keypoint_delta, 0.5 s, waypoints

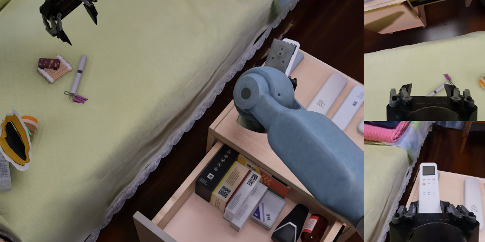R 214 841 600, 27 73 63, 92 0 -40, 43. L -204 722 628, 15 98 11, -72 18 -67, 66. Camera 958, 0 87 50, 100 0 0

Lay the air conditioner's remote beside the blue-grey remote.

R533532513569507462486507488 L500500500496501497503500503
